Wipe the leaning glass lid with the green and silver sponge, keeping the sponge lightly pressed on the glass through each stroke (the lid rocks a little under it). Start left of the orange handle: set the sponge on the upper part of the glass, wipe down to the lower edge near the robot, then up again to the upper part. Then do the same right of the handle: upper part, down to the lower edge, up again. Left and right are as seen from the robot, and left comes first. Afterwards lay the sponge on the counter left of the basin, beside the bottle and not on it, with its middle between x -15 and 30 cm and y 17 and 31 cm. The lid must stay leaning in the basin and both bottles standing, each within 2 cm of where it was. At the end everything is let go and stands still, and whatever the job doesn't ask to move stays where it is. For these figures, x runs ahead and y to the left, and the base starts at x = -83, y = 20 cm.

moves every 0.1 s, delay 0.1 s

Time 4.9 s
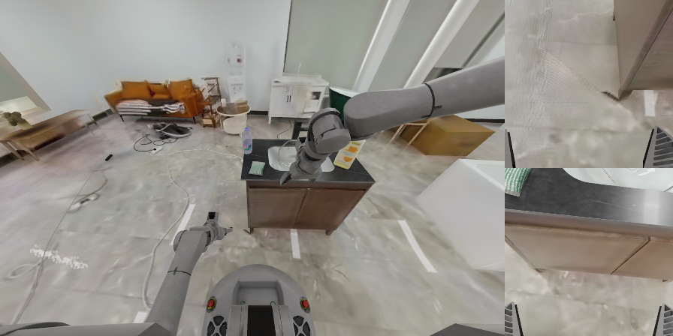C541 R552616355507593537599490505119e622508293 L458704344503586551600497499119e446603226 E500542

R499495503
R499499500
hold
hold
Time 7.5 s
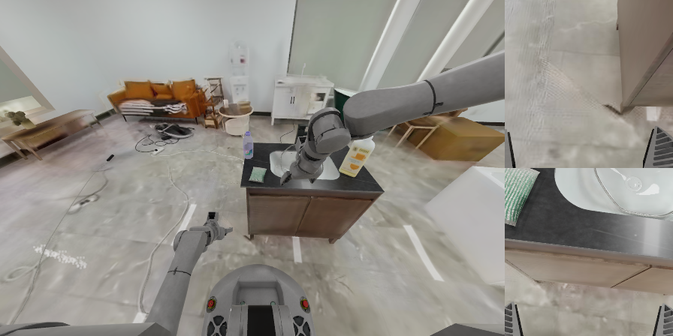C542 R549618359507592537599490505119e618507297 L455706349503586551600497498119e442605231 E500542

B520494503
B520494503
B520494504
B521494504
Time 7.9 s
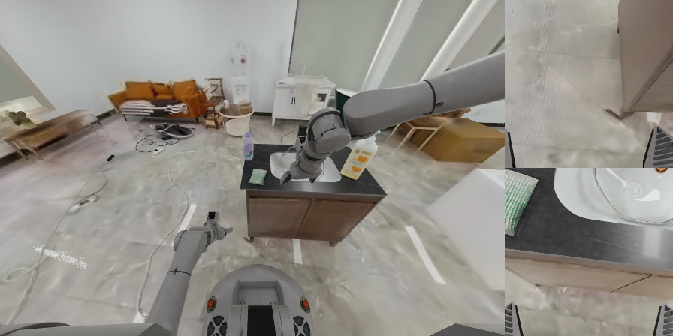C541 R549618359508592537599490502119e616508295 L455707351504586551600497496119e439605233 E500542

B521494504
B521494503
B521494503
B521493504
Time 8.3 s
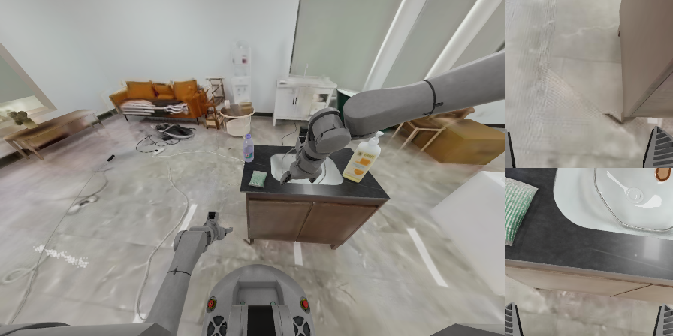C541 R547622357508592537599490502119e614511293 L454710349504586551600497496119e437609231 E500542

B520493504
B520493504
B520494503
B521494503
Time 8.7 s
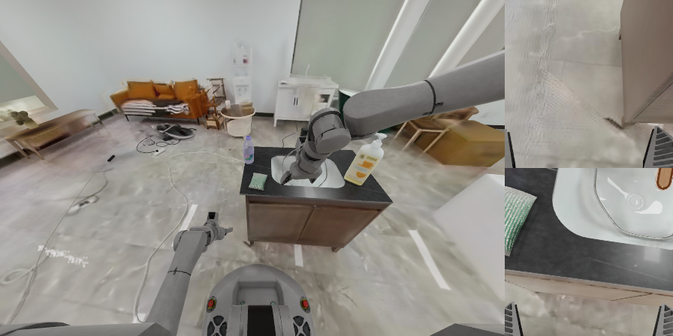C541 R547619358508592537599490503119e615508295 L453707349504586551600497497119e438606231 E500542

B521494503
B521494504
B521494504
B521494504
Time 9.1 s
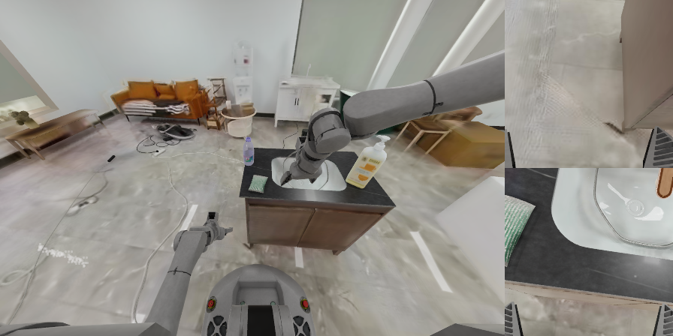C541 R544617359508592537599490504119e613506296 L451705349504586551600497497119e436603231 E500542

B520494504
B520494503
B520494503
B520494503
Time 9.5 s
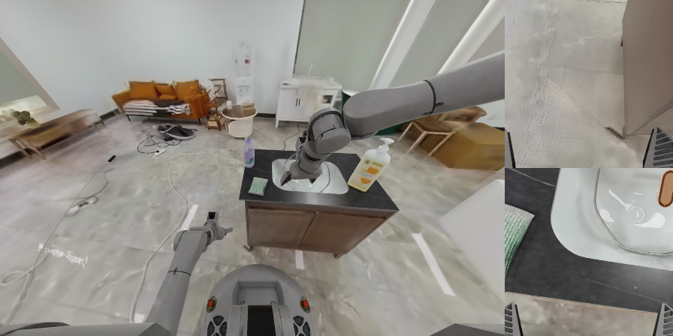C542 R548622354508592537599490504119e616511291 L454710344504586551600497497119e440609226 E500542

B521493504
B521493504
B521493504
B521494503
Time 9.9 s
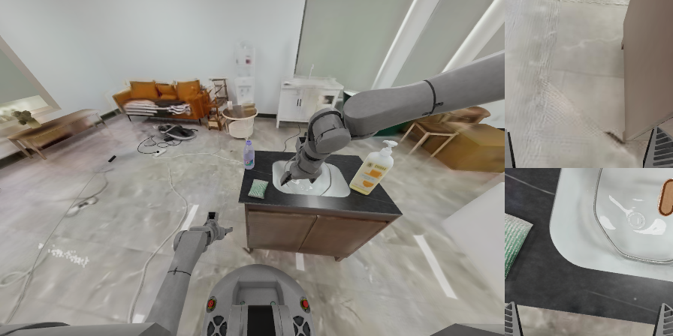C541 R545617359508592537599490504119e614506297 L452705349503586551600497498119e438604231 E500542

B521494503
B521494503
B520494504
B520494504
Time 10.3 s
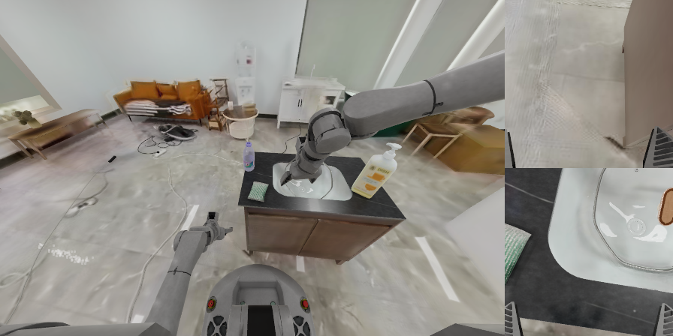C542 R546617359508592537599490503119e614506296 L453705350504586551600497497119e438603232 E500542

B520494504
B520494503
B521494503
B521493503
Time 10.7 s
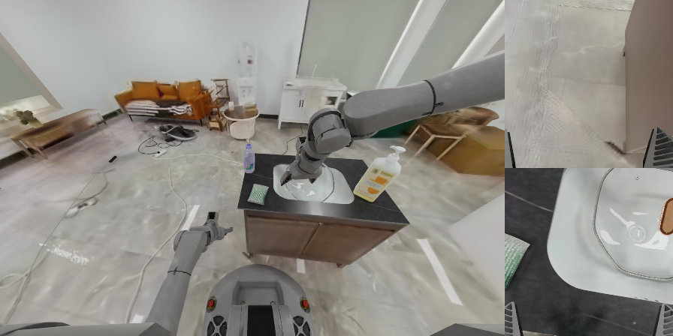C542 R546621357508592537599490504119e615510295 L453709347503586551600497498119e439608229 E500542

B521493504
B521493504
B521494504
B520494503
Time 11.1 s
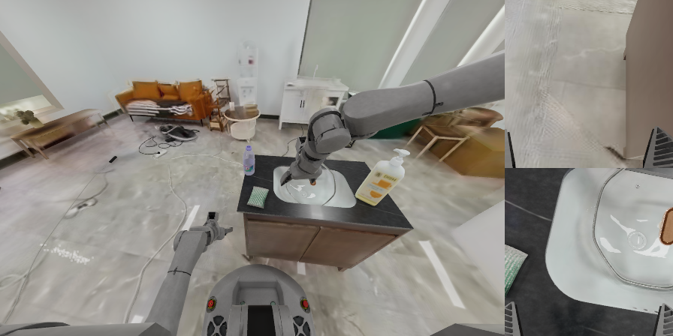C542 R549620362508592537599490503119e616510299 L455709353504586551600497497119e440607235 E500542

B520494503
B520494504
B520494504
B521494503
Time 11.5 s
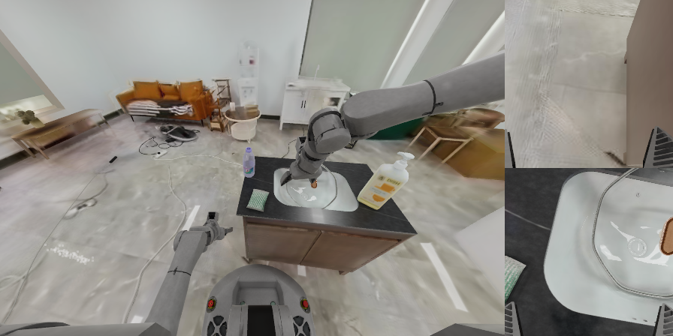C542 R551622360508592537599490504119e620511297 L458710350503586551600497498119e444609232 E500542

B521494503
B521494503
B521493504
B520493504
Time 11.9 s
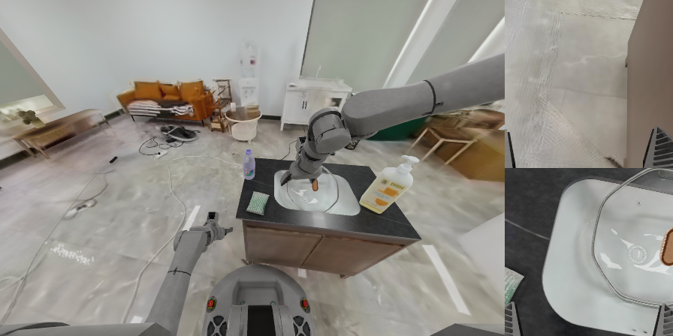C542 R547618358508592537599490504119e615507295 L453706348503586551600497498119e439605230 E500542

B516494503
B511496502
B506497501
hold
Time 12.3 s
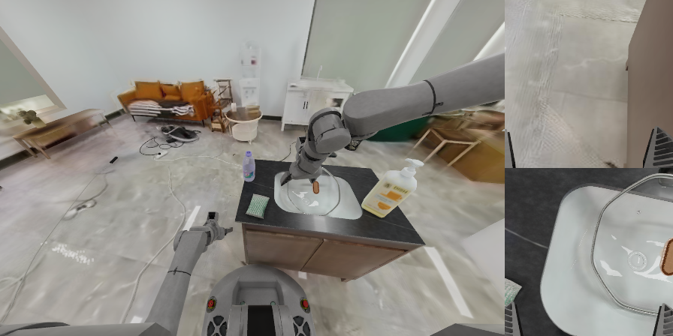C541 R546619360508592537599490504119e614508298 L452707351504586551600497497119e438606233 E500542

hold
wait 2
R479513498498505501500
R458525496496510502500
R449533494494510503500e448506541
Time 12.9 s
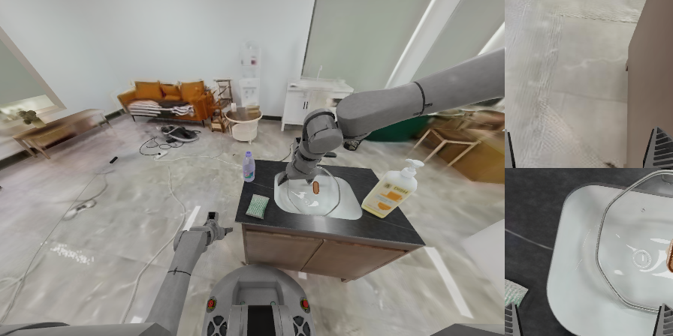C541 R540621360508593536600492498119e609509302 L452707351504586551600497497119e438606233 E500542

R449535493493510503500e447510536
R448532497495510502500
R446534494495510503500
R448536491494510503500
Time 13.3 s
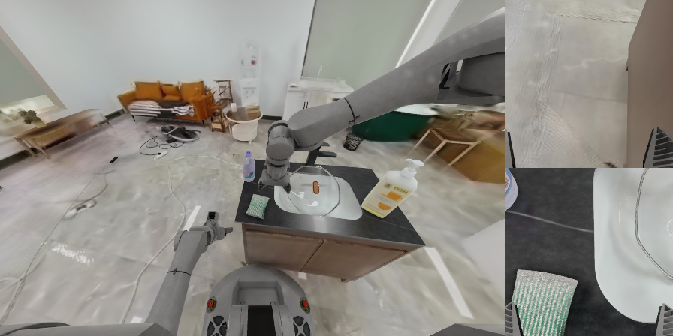C541 R519633359509596527599496483119e590515315 L452707351504586551600497497119e438606233 E500542

R448535491493510503500
R469523493495506502500
R491512493497502500500
R499502497
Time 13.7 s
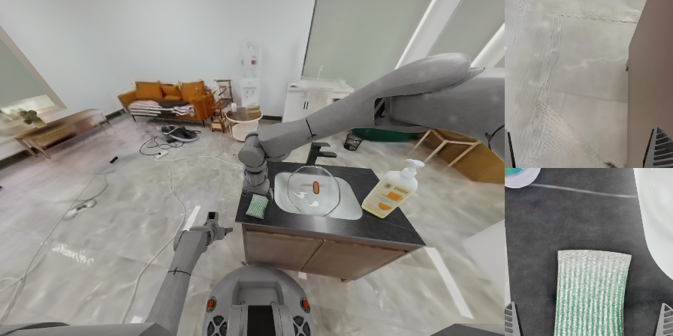C541 R504643357508598520596498474119e577529320 L452707351504586551600497497119e438606233 E500542

hold
hold
R500515499495500501495
R501530499490500503495
R503535498492500502494
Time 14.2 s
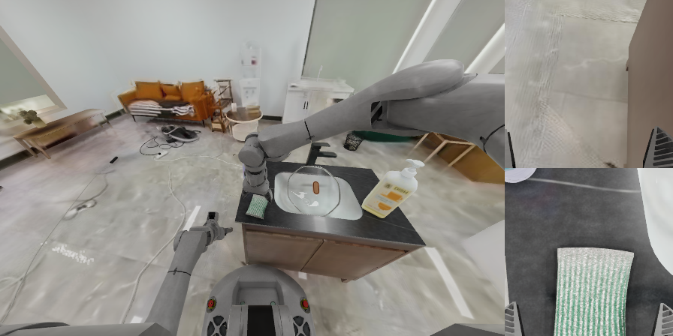C541 R504647358507599516596498474115e576532320 L452707351504586551600497497119e438606233 E500542

R502532497496500501494
R500522498499500500494
R501515498499500500494
R501507500500499500494e501509498
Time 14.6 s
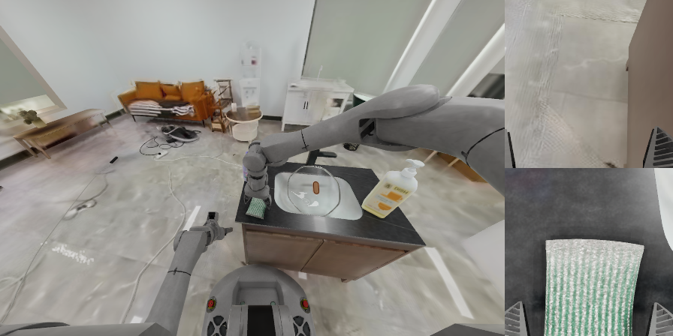C541 R504657357505599510596498473106e576539319 L452707351504586551600497497119e438606233 E500542

R502504500500499500494e502507498
R501502499500500500494
R500501499500500500494
R500500500500500500494
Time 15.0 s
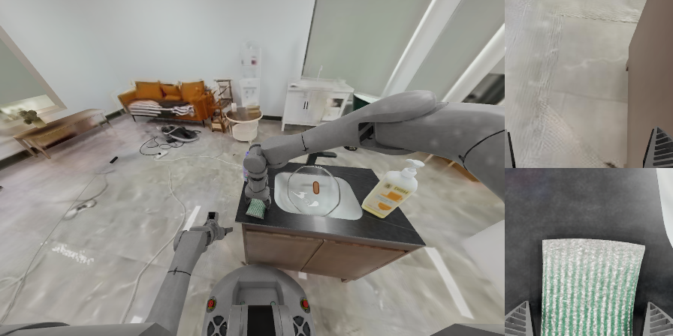C541 R504658357505599510596498473096e576541319 L452707351504586551600497497119e438606233 E500542

R500500500500499500494
R500499501500499500494
R500500500500500500494
R500500501500500500494
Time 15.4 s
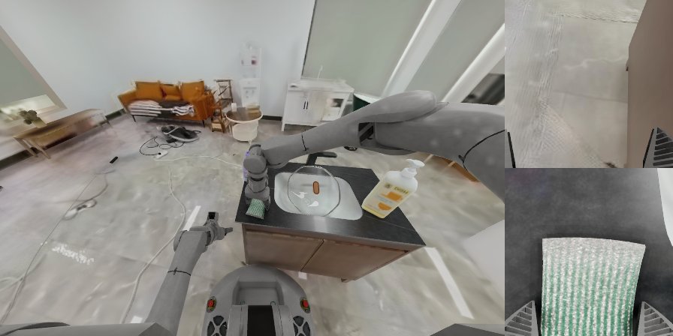C541 R504658357505599510596498474086e576541319 L452707351504586551600497497119e438606233 E500542

R500500501500500500494
R500500500500500500494
R500500499500500500494
R500500499500500500494
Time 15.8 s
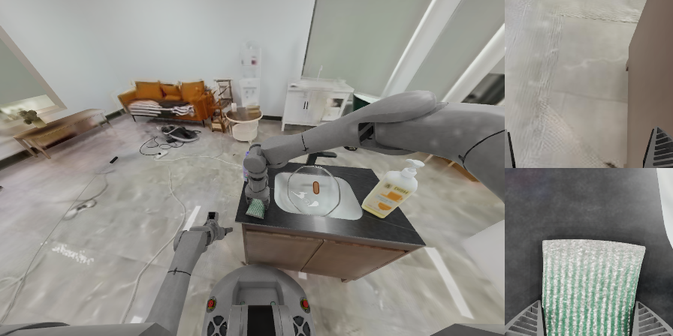C541 R504658357505599510596498474076e576541319 L452707351504586551600497497119e438606233 E500542

R500500500500500500494
R500500500500500500494
R500500500500500500494
R500500500500500500495
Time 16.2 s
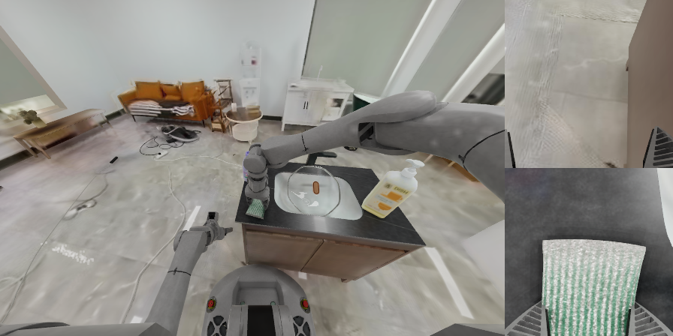C541 R504658357505599510596498474071e576541319 L452707351504586551600497497119e438606233 E500542

R500500500500500500495
R500500500500500500507
hold
hold
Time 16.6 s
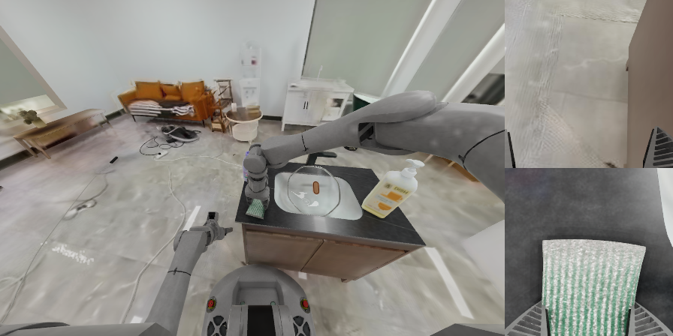C541 R504658357505599510596498474070e576541319 L452707351504586551600497497119e438606233 E500542

hold
R501479502503500499500
R503459503506500499500
R521461521508500497500
R542474535508500494500
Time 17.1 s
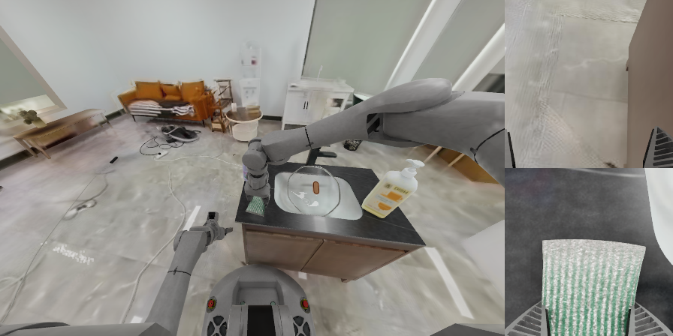C541 R506650358506599515597498474070e579536319 L452707351504586551600497497119e438606233 E500542

R554487542506499492500
R555493543505499492500
R556498544505500492500
R555499543505499492500
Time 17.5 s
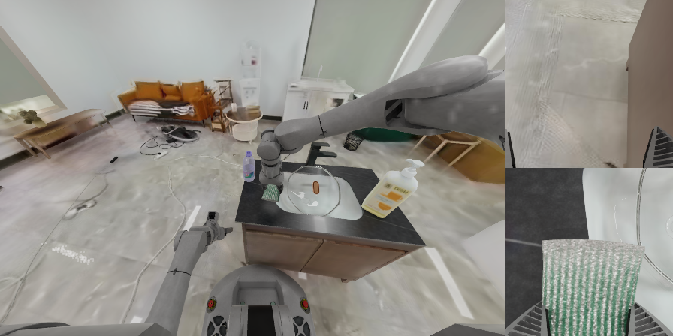C541 R526645373516596523596490475070e584529318 L452707351504586551600497497119e438606233 E500542

R555500542504499492500e503491499
R555501542504500492500e500493500
R551500544505499492500
R552502542504499492500
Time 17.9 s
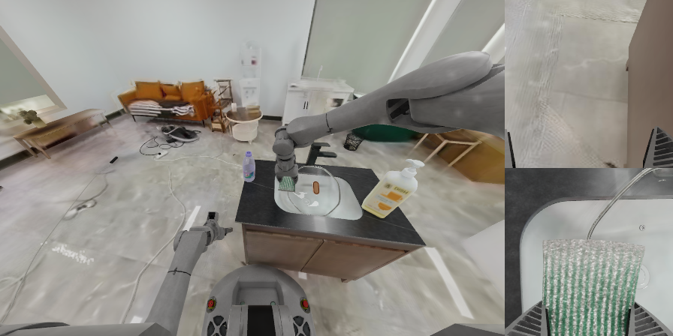C541 R548646390527592529595480475070e586528318 L452707351504586551600497497119e438606233 E500542

R550509540502499494500
R548514540501499496500
R534521528
R520526516499500500500
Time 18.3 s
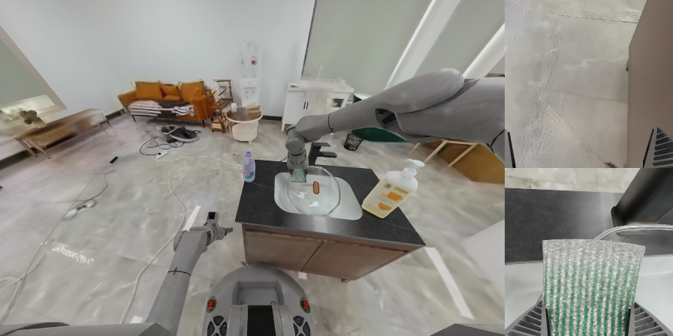C541 R567649408533589533593475475070e584533318 L452707351504586551600497497119e438606233 E500542

R509522507
R507515502
R503508500
R502504499
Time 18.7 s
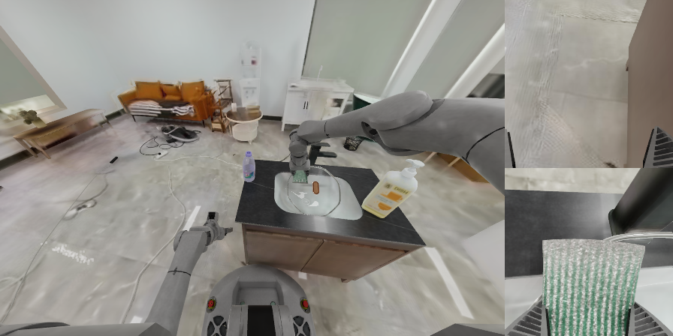C541 R571656411532589532593475475070e580540318 L452707351504586551600497497119e438606233 E500542

R501502499
R501501499
R502501499
R502501499
hold
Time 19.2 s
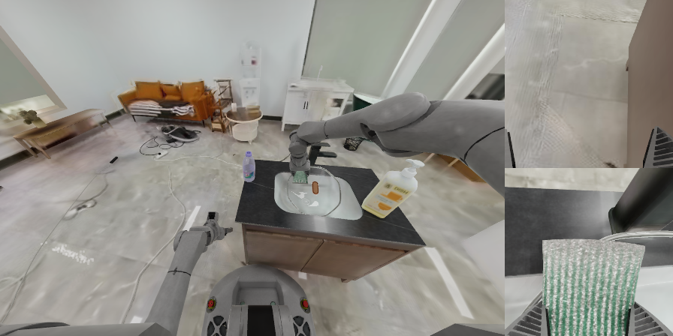C541 R571657411533589532593475475070e580541318 L452707351504586551600497497119e438606233 E500542

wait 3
R501501499
R501502500
R501502501
R502503502
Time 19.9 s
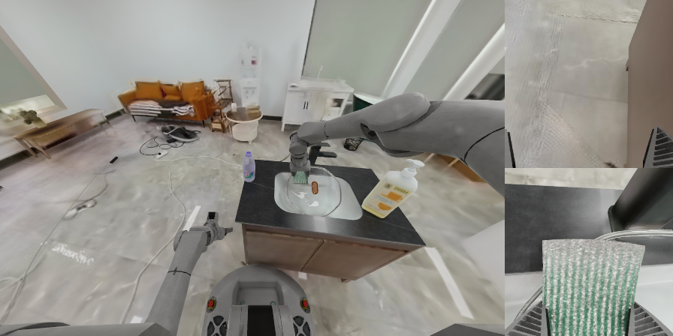C541 R572657411533589532594475475070e580541318 L452707351504586551600497497119e438606233 E500542

R502504501
R501502501
hold
R500502495
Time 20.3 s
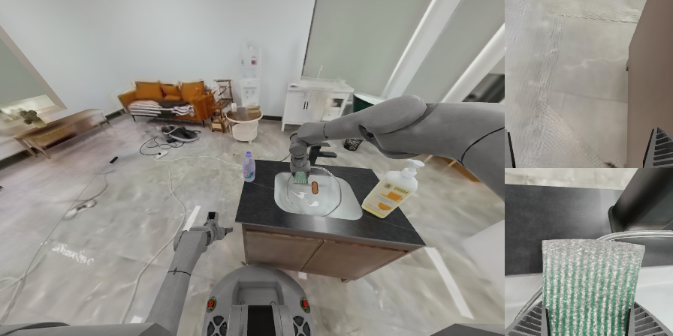C541 R572658411533589532594475475070e580541318 L452707351504586551600497497119e438606233 E500542

R499503491501500499500
R499504487502500499500
R499504486
R500502490
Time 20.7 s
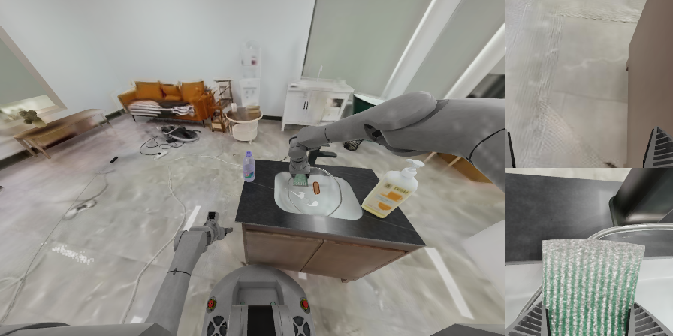C541 R571659408533588534593474476070e583540317 L452707351504586551600497497119e438606233 E500542

R500502490501500500500
R499503487502499499500
R499504487
R500504487502500500500
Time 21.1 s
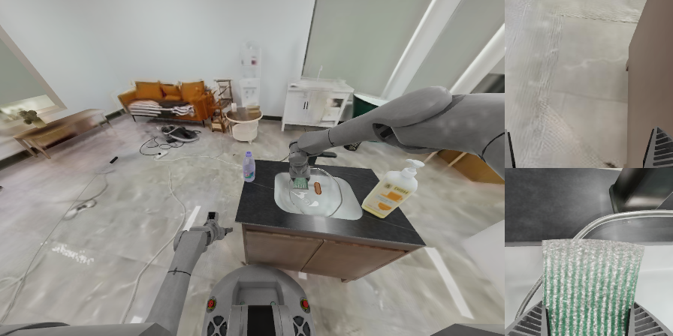C541 R570660404533587536594474476070e587537316 L452707351504586551600497497119e438606233 E500542

R500505485
R499506484502501499500
R499506485e501492501
R499507485502500500500e500491501
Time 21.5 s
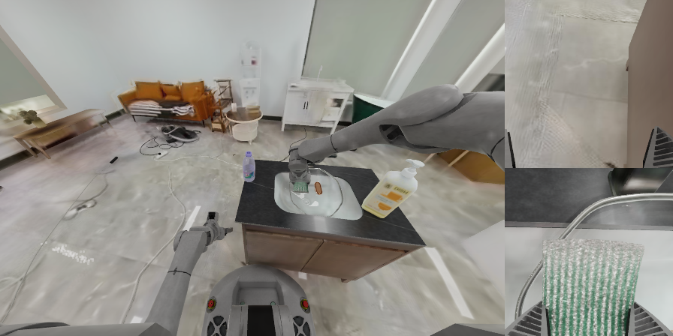C541 R570662399534585539593474475070e589536316 L452707351504586551600497497119e438606233 E500542

R496506485
R496503491
R499503492502500499500
R500503491503500499500
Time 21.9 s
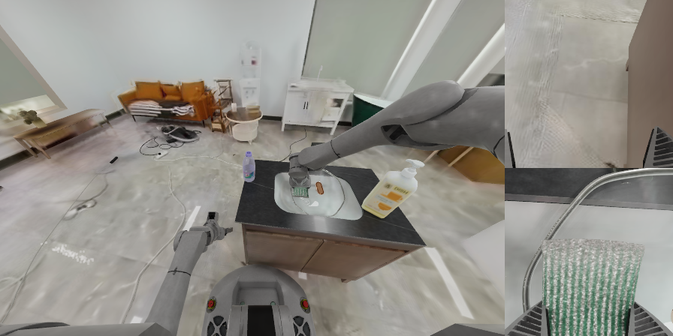C541 R569664394534585540593474476070e590534316 L452707351504586551600497497119e438606233 E500542

R498506487e497495502
R500506490501500500500e495494503
R497504491502500500500
R497505489502500500500
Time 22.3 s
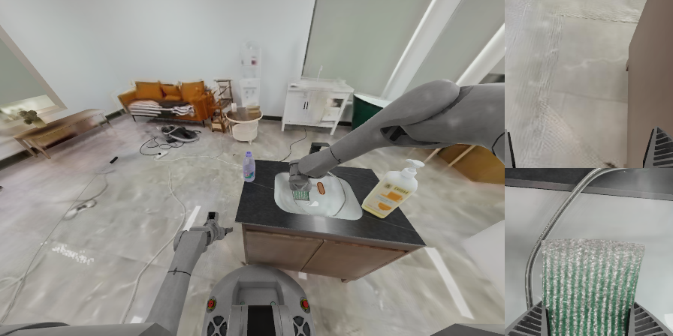C541 R569666390535583543593474475070e589533316 L452707351504586551600497497119e438606233 E500542

R498507487502500499500
R500506490
R500507489501500500500e494498503
R500508488502500499500e492498503
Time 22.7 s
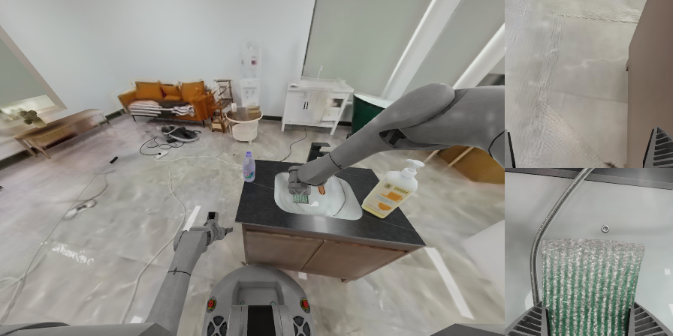C541 R568668386535582545593474475070e589534316 L452707351504586551600497497119e438606233 E500542

R497507487
R497508488502500500500
R499509487
R500508487501500499500
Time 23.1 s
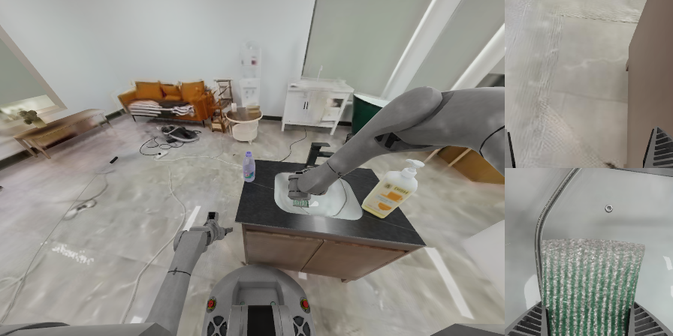C541 R568671382535581548593474475070e587535317 L452707351504586551600497497119e438606233 E500542

R500509487502500499500
R500510487e491505502
R500508489501500500500e491502503
R498506491
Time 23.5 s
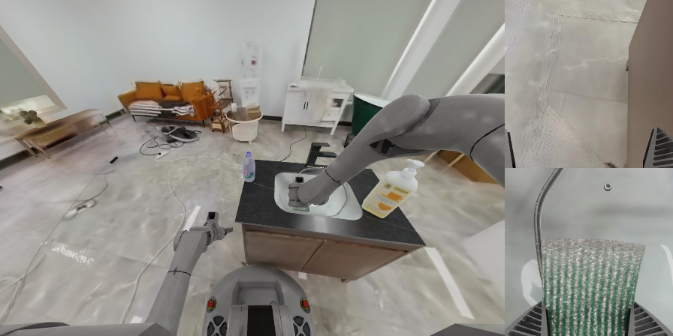C541 R568674378535579550593474475070e586537317 L452707351504586551600497497119e438606233 E500542

R498507491501500500500
R500502497
R501496504499500500500
R502490511498501500500
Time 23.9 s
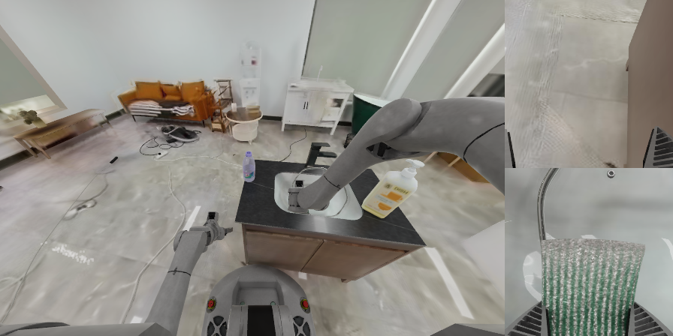C541 R567676376535579551594474476070e584538317 L452707351504586551600497497119e438606233 E500542

R502486516498502501500
R500484521498501501500
R501483521498501501500
R501483524498502501500
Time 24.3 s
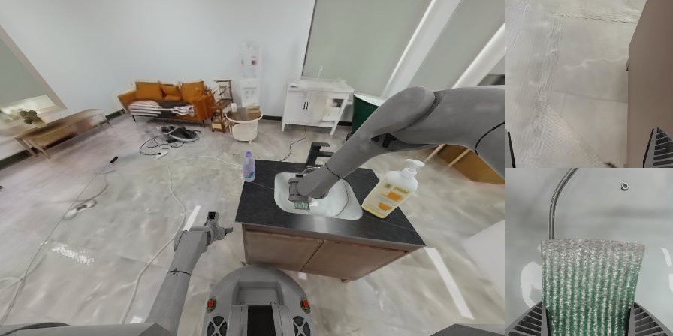C541 R568672380535581547593473476070e585533317 L452707351504586551600497497119e438606233 E500542

R501485525497502502500
R501485527497502502500
R502484527497502501500
R501486523e504501498
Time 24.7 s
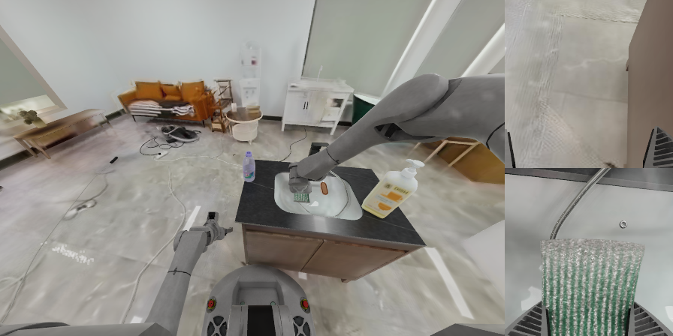C541 R570667389535584542593473476070e586530318 L452707351504586551600497497119e438606233 E500542

R499489518499501501500e506504498
R504495513498501501500
R503496511
R500496512498501501500
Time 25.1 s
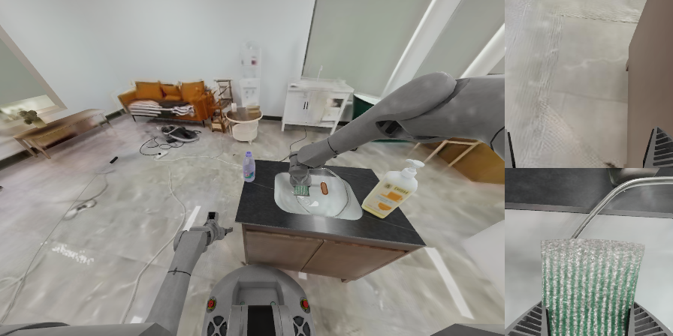C541 R570663396535585540593473476070e586531317 L452707351504586551600497497119e438606233 E500542

R499496514498502502500
R499496516498501502500e498510500
R499498511e500512499
R504500509498501500500
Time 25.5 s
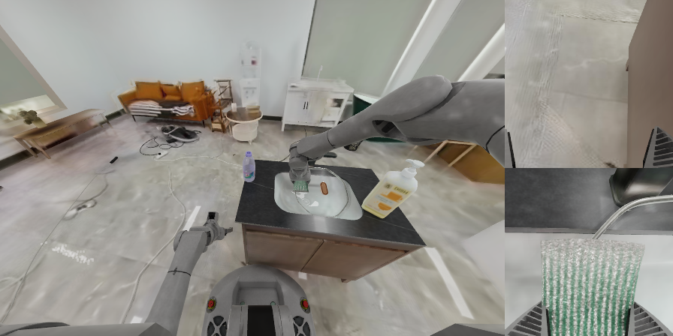C541 R570661402533587537594474476070e585533318 L452707351504586551600497497119e438606233 E500542

R504499512
R500497515498501501500
R499497514498501502500
R499497514498501501500
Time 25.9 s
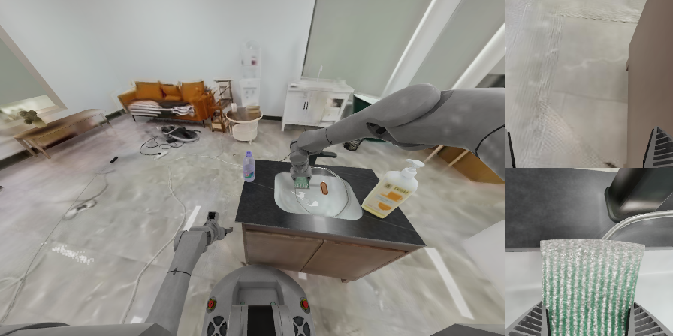C541 R573660406534587535593473476070e583536318 L452707351504586551600497497119e438606233 E500542

R498498511e491517500
R497498511498501501500e490519499
R504501509497502501500
R501502507
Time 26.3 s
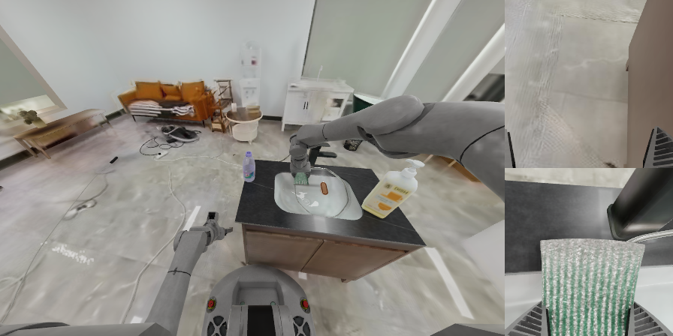C541 R573659412534589532593473476070e579541318 L452707351504586551600497497119e438606233 E500542

R496496500
R496488496
R497474496
R498466497
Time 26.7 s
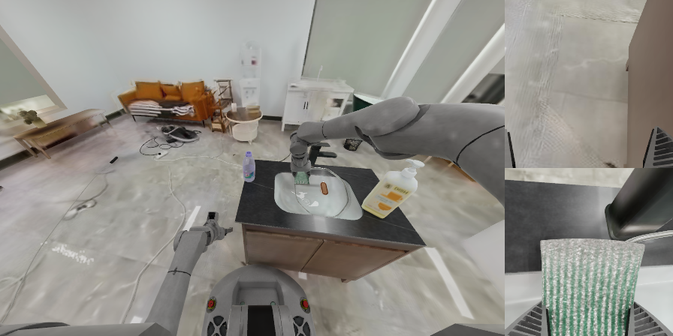C541 R573657410534589530593473477070e578541318 L452707351504586551600497497119e438606233 E500542

R498475500e514484499
R498489504e507496498
R502500503
R501502501
